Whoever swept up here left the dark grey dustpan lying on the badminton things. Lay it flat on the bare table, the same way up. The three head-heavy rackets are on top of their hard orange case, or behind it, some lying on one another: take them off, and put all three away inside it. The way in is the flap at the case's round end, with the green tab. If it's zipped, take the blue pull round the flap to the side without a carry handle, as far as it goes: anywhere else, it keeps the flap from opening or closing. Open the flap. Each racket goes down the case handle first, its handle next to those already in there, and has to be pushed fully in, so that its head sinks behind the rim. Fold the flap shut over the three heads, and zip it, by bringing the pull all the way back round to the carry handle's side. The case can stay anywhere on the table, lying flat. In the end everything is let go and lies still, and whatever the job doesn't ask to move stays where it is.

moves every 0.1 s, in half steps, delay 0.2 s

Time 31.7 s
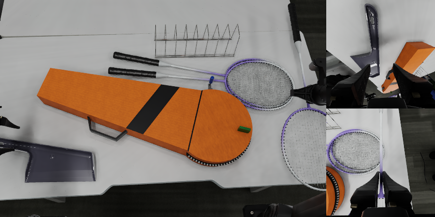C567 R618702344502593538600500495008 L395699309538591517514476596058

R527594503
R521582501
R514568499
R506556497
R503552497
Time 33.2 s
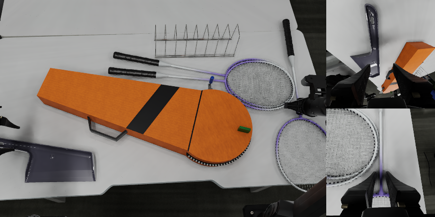C567 R622723345501592538600501495025 L395699309538591517514476596058

R490412490
R478412482500480500500
R468434479499464499500
R458464475499450499507
R452480469497448500507
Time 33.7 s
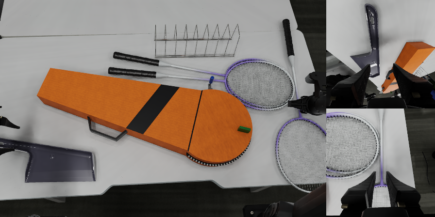C567 R620713342500593538600500501025 L395699309538591517514476596058

R448486462497446500508
R443488461499446501500
R443486461499446501505
R443486461499446501500
R443486461499446501506
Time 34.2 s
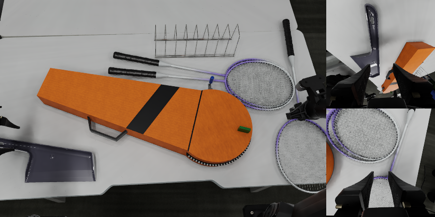C567 R613710336488593535593498536037 L395699309538591517514476596058

R443488461497448503500
R442488460497448503506
R442488460497446503500
R440486458497444500505
R440486458497444500500
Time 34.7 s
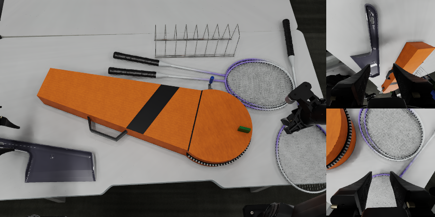C567 R604709329478594528576499565046 L395699309538591517514476596058

R440488455497444500505
R442490454496444502500
R456492468496458502500
R461490469496462502500
R464490472499466501500
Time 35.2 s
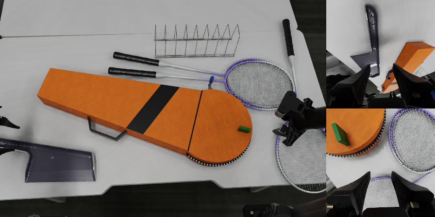C567 R595708322471594517550499586052 L395699309538591517514476596058

R462490470499466501500
R471492476497474503500
R474492478497478503507
R475492480497480503507
R474492478497478503500
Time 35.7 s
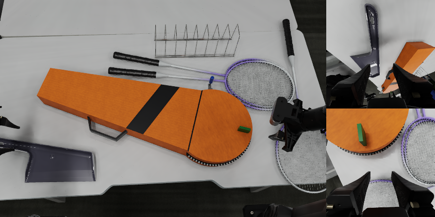C567 R591707319469594512535499593055 L395699309538591517514476596058

R474492478496478502500
R474492478496478502500
R474492478496478502500
R480492481497484503500
R485494486497488503500
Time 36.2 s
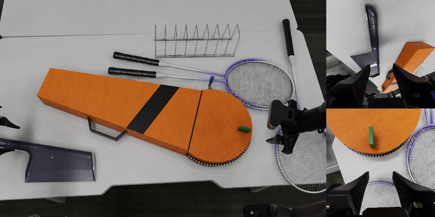C567 R587707317469595508525500597058 L395699309538591517514476596058

R488494489497492503500
R490494490497494503500
R490494490497494503500
R490494490497494503500
R491494492
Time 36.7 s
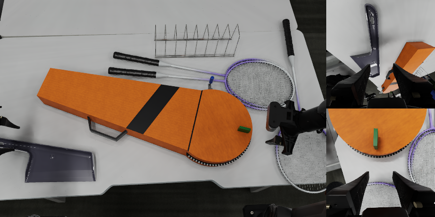C567 R587707316468595507522500598058 L395699309538591517514476596058

R496496496
R499496499
hold
hold
hold
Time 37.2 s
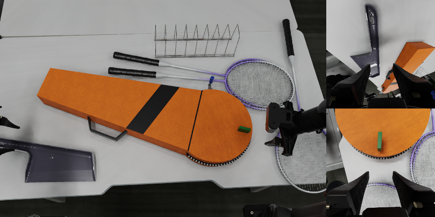C567 R586706315467594505520502598058 L395699309538591517514476596058

hold
R486526503 L516500507503512503500
R471552508 L531498510504522507500
R462572508 L542498514507528510500
R458560513 L552496521510536512500
R459542514 L555492526513542518500
R458524516 L559490528515546519500
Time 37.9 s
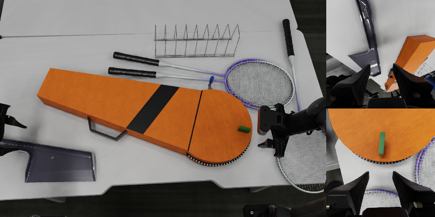C567 R580714315468595504518502598058 L402699311539591514527475593058

R457516514 L559492528515548519500
R448512512 L559492528515548519505
R437510512 L560492529516548521505
R431508512 L561490532516548521500
R431508512499506501500 L558488535519548521500
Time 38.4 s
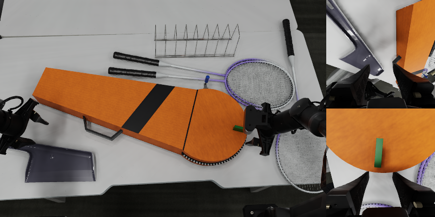C567 R571716318468595506517500598058 L416698315535594507558473577062

R431506515499506501500 L558486538519548521500
R431504518500506503500 L558486538520548519500
R437504518500506503500 L559486539520548519505
R443502520501506501500 L559486539519548518505
R448502523501506501500 L561488540519548518500
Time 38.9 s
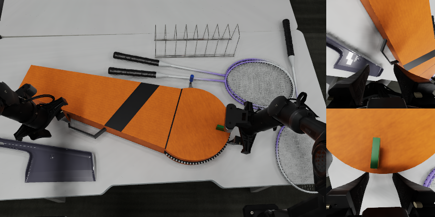C567 R558717319468595504517502599059 L429697319527596506582474551065

R450500524501506501500 L561490540519548518500
R475472518503506500500 L559492539518546516500
R501444514503506500500 L556492536518544516500
R513440509503506500500 L542492531515534514500
R506430508 L539492531513530512500
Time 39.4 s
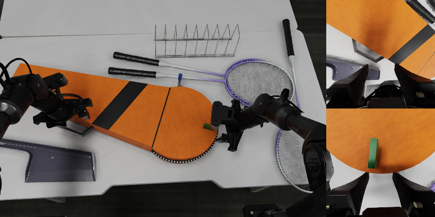C567 R551714321468595504518502598059 L442696324519598506596480519067

R497424506500506497500 L541492532515530511500
R493418507498506496500 L542492531515532511500
R479426508498508487482 L552490532516538512505
R468434505495510482482 L559490536516542515505
R458442504495514476477 L566488537516548515500
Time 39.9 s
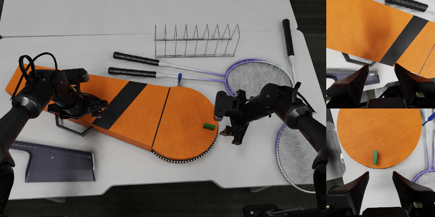C567 R550699322471595505519501598050 L450696328514599508599486497069

R456442506493514475486 L568488536516548515500
R472462507497512483493 L562496530513548515500
R487484505498508490500 L555504526512546517500
R499500504498506496500 L537526518498532517500
R500504506 L525542515485518516500
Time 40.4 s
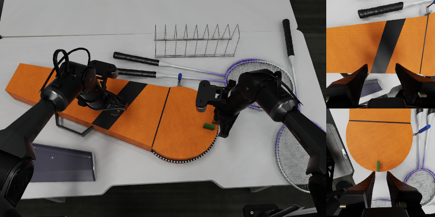C567 R543689322484599503524501597028 L464696334509599513594496465072

R499502507 L510554507478508515500
R499502507 L503556500476504514500
R497500506 L494552489481504512500
R499500504 L490542485486504512500
R499500504 L490528488492504509500
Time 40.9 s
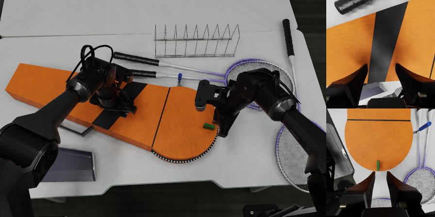C567 R543689322485599503526501597028 L466707334500600498591499459072

L487538482489504509500
L485544478486502509500
L482550475485502510500
L482550475485504510500
L482554472483504512500
L479560470481504512500
L479564467479504513500
L476568464479504513500
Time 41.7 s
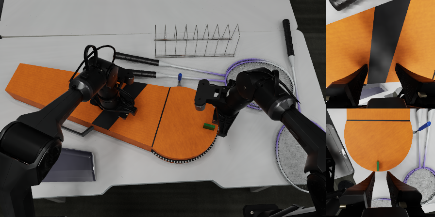C567 R543689322485599503526501597028 L466707334499600498591500458072

L475572463478504515500
L475570463479504513500
L476570464479504513500
L475570466479504513500
L476570464479504513500
L476570464479504513500
L476570464479504513500
L476570464479504513500
L476570464479504513500
L476570464479504513500
R499506499 L476570464479504513500
R497510497500500497500 L476570464479504513500
R493516496 L476570464479504513500
R493520496498500496500 L476570464479504513500
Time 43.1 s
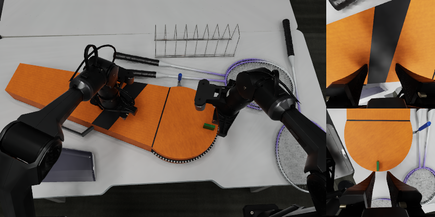C567 R542689322485599503526501597028 L466707334499600497591500458072

R493522496498500496500 L476570464479504513500
R496524496498502496500 L476570464479504513500
R496524496500502494500 L476570464479504513500
R496524496 L476570464479504513500
R494524495500500494500 L476570464479504513500
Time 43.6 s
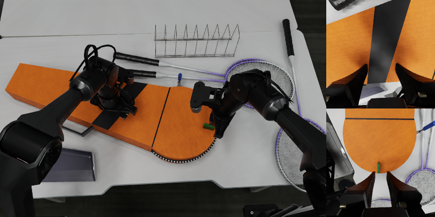C567 R541692322488599502526501597028 L466707334499600497591500458072

R494524495 L476570464479504513500
R496524493497502494500 L476570464479504513500
R496524493 L476570464479504513500
R496524493498502496500 L476570464479504513500
R494524495500500494500 L476570464479504513500
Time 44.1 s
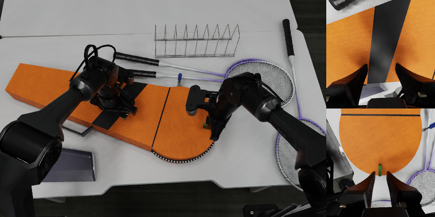C567 R540695321492600501527502596028 L466707334499600497591500458072

R496520496 L476570464479504513500
R500520497 L476570464479504513500
R501522499 L476570464479504513500
R501524496 L476570464479504513500
R503526497 L476570464479504513500
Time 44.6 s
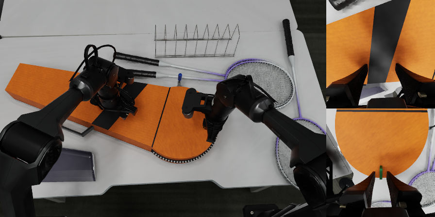C567 R539698321494600500526501596028 L466707334499600497591500458072

R501520499 L476570464479504513500
R501520499 L476570464479504513500
R501522499 L476570464479504513500
R501524496 L476570464479504513500
R501526496 L476570464479504513500
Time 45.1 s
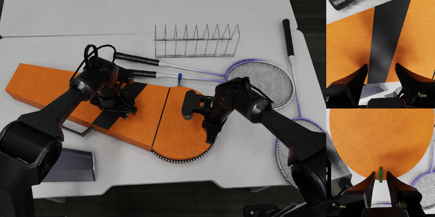C567 R539701321494600500527501596028 L466707334499600497591500458072

R501524496 L476570464479504513500
R501524499 L476570464479504513500
R501524499 L476570464479504513500
R500524497 L476570464479504513500
R501522496 L476570464479504513500
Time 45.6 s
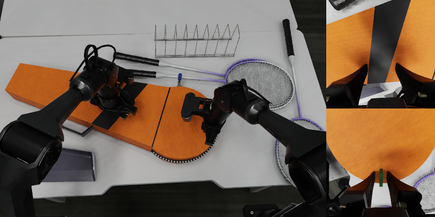C567 R539705321495600500527501596028 L466707334499600497591500458072

R501522496 L476570464479504513500
R501526496 L476570464479504513500
R500500500 L476570464479504513500
L476570464479504513500
L476570464479504513500
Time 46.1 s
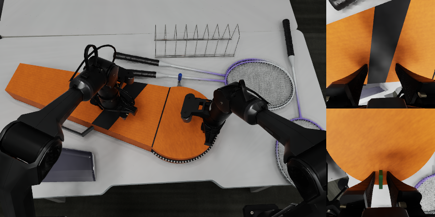C567 R539706321494600501527501596028 L466707334499600497591500458072

L476570464479504513500
R503500497 L476570464479504513500
R506496497 L476570464479504513500
R506496497500500500495 L476570464479504513500
R506496497500500500495 L476570464479504513500
R504496498500500500495 L476570464479504513500
R503496497500500500495 L476570464479504513500
R503496497500500500495 L476570464479504513500
R503496497500500500495 L476570464479504513500
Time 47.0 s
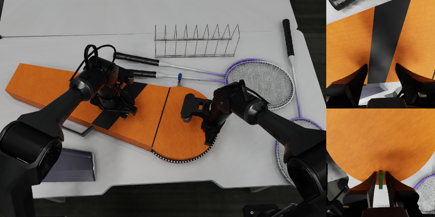C567 R539706321494600501527501596020 L466707334499600497591500458072

R503498497500500500495 L476570464479504513500
R503498497500500500495 L476570464479504513500
R503500497500500500495 L476570464479504513500
R501500499500500500495 L476570464479504513500
R503502497499500501495 L476570464479504513500
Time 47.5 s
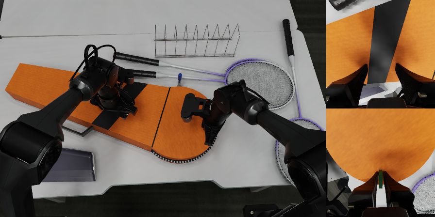C567 R539705321494600501527500596011 L466707334499600497591500458072

R503502500500500500495 L476570464479504513500
R501502501500500500495 L476570464479504513500
R503502500500500500495 L476570464479504513500
R499478501500500500508 L476570464479504513500
R494454503 L476570464479504513500
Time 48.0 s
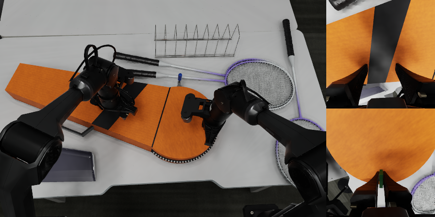C567 R539705320494600501527501596008 L466707334499600497591500458072

R487434505 L476570464479504513500
R479422505500500503500 L476570464479504513500
R471420508503500508500 L476570464479504513500
R465420511505500513500 L476570464479504513500
R458422513506500520500 L476570464479504513500
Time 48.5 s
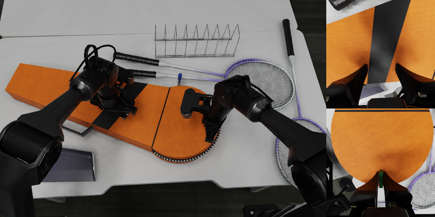C567 R537696321494600500527502596008 L466707334499600497591500458072

R452422516509500525500 L476570464479504513500
R448430517511500526500 L476570464479504513500
R448438517511500526500 L476570464479504513500
R450442516511500526500 L476570464479504513500
R447444516509500528500 L476570464479504513500
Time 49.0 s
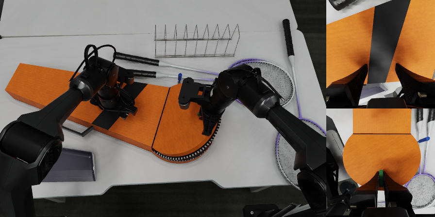C567 R532686322483599503526502596008 L466707334499600497591500458072

R455454516509500522500 L476570464479504513500
R465464514508502515500 L476570464479504513500
R474472511506502511500 L476570464479504513500
R476474511506502511500 L476570464479504513500
R476474511507502510500 L476570464479504513500
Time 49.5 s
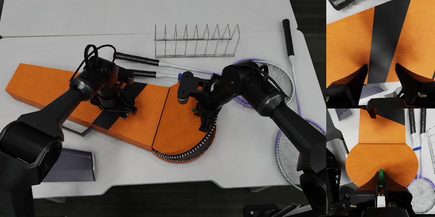C567 R528682323476597504526503596008 L466707334499600497591500458072

R476476511507502510500 L476570464479504513500
R479478511506502508500 L476570464479504513500
R485484508504502507500 L476570464479504513500
R492490506 L476570464479504513500
R497496506 L476570464479504513500
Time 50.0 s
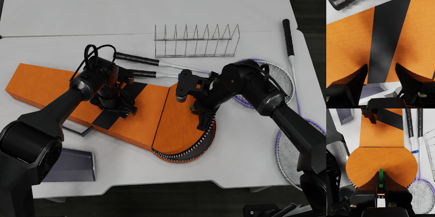C567 R526680324472596505526502596008 L466707334499600497591500458072

R499498504 L476570464479504513500
L476570464479504513500
L476570464479504513500
L476570464479504513500
L476570464479504513500
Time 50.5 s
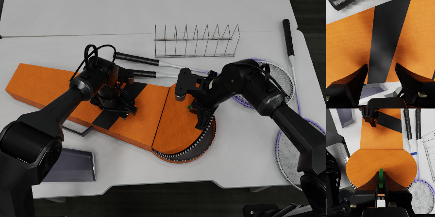C567 R525679324471596506527502596008 L466707334499600497591500458072

L476570464479504513500
R501500501501500499517 L485544475489502509500
R501500501501500499517 L492516488497502503500
R503504497499500499510 L497496497504500498500
R531496485496510499500 L492478488517500494500
R553480478496522502500 L488460478528500488500
R571472473497532503500 L485446478542500482500
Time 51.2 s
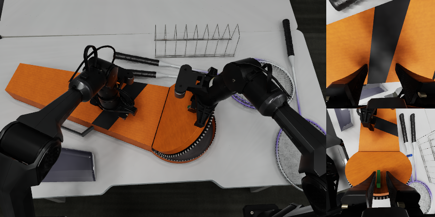C567 R524677326469595510528499596025 L465707333499600498591500458072

R580472470496538504500 L487432493552500477500
R578498469497540509494 L474434492545496481500
R575520469502540513494 L458440486535492486500
R561542475506536514488 L443452479525488491500
R547548481509532517491 L434460474521486492500
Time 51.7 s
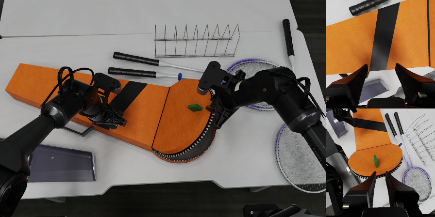C567 R539670322467592522552498585019 L459697326509597521591500459072

R541548486510528515495 L433466473520486494500
R536548487510526515495 L433466473520486494500
R535550489510524515495 L431466474520486494500
R534550487510524515500 L431466474520486494500
R515552492507518510496 L431468474520488494500
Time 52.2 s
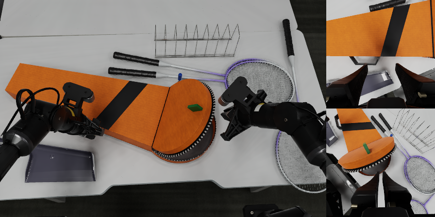C567 R547678319463585538570499572003 L444692318509595531595501469072

R498552496504514507500 L430468473518488495500
R490552499503510506500 L431468474520488496500
R468558503 L441470478517488497500
R448564506 L451476482514490497500
R435534508 L471482490510496498500
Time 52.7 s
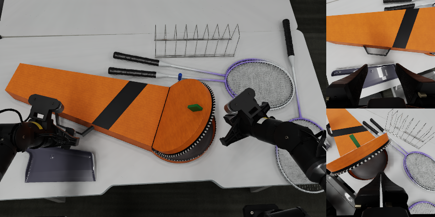C567 R547686320462579548578500563000 L429687311509591540598500478072

R434500509494500497500 L487488496507498498500
R438478511 L497490500
R443462515 L500492503
R441460511494498495500 L500492503
R448466506494498495500 L500492503
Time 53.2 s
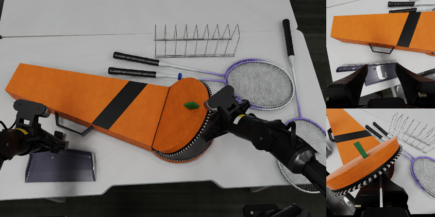C567 R534684324461578549578500562000 L426686309509590543598500479072

R445470506493498493500 L500494503
R439474509494498492500 L500496503
R437476512494498492500 L500498503
R433484514496498493500
R430490514496498493500
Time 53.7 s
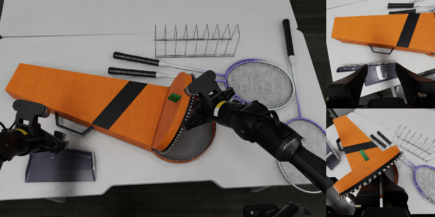C567 R520674327461579548578501563000 L426685309509589544598500480072

R427494514496498493500
R426500515496500493500
R426506515497500492500
R430516514497500492500
R435524514497498492500
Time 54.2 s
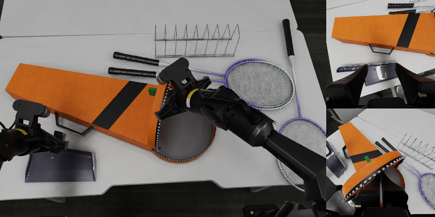C567 R504669331461579547578501563000 L426685309509589544598500480072

R441528513498498493500
R444532513498498493500
R465528508497500492500
R486522503497500492500
R520516494498500490514
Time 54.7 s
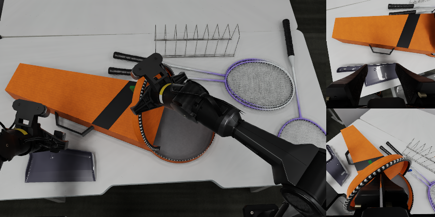C567 R491672335461579547578501563000 L426685310509589544598500480072

R536512487500498492513
R546512486500498492509
R535512489498498493500
R531512493500498494513
R528512493500498494513
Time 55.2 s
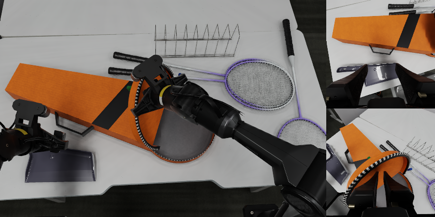C567 R494672333462580547578500563012 L426685310509589544598500480072

R528512493500498494507
R528512493
R525512493
R525512493
R524512492
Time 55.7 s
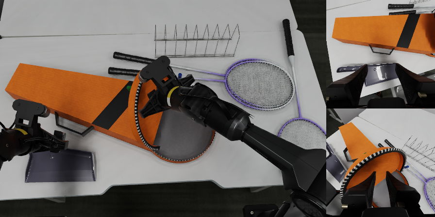C567 R498671332462580547578500563025 L426685310509589544598500480072

R520512494
R513512495
R508514497
R508514497
R508514497
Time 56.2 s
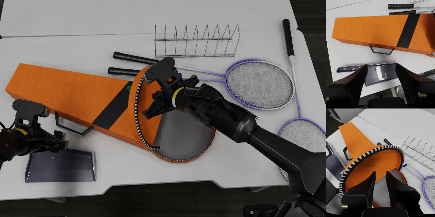C567 R500671331462580547578500563025 L426685310509589544598500480072

R508514497
R507512498
R506508500
R503504500
hold
hold
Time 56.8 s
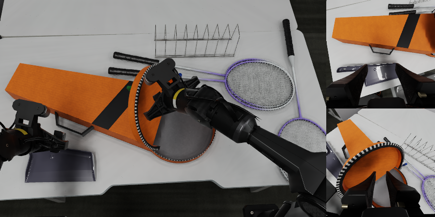C567 R501672331463581546577499563025 L426685310509589544598500480072

hold
R523514516498492493500
R545526531497482489500
R559534539497478486500
R564542540494474483500
R562546539495472482500
R564546537494472480500
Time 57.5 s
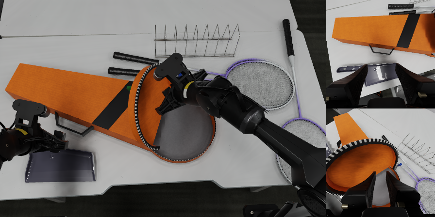C567 R510675338464583543570494571025 L426685310509589544598500480072

R562544536492472482500
R562540539492472482500
R559536539494472483500
R561536540494472483500
R561536540494472483500
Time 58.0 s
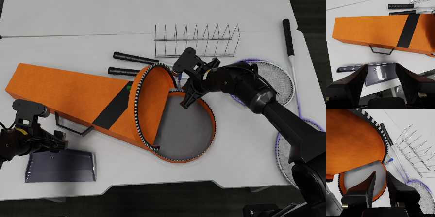C567 R524684347468589533555489583025 L426685310509589544598500480072

R559536539494472483500
R559538539494472483500
R562538539494472483500
R561536537492472485500
R562536539492472485500
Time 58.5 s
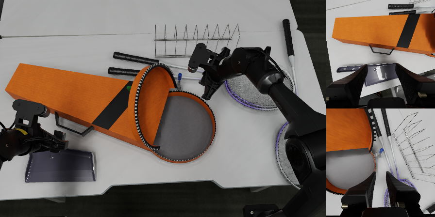C567 R538691356473593526537485592025 L426685310509589544598500480072

R559536536492474485500
R555534532494476486500
R543526524495480487500
R536522517495482490500
R529518513495486490500
